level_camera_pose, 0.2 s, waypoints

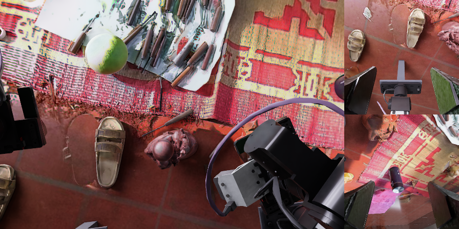R 200 600 21, -13 98 18, -41 -22 89, 87. L -287 582 59, -4 92 39, 99 0 11, 86. Camera 1090, 0 99 15, 100 0 0
R550650255487598518459478589087 L428645265496592539599500511086

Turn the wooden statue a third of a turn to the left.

R548651252482598511459482590087 L428645265496592539599500511087
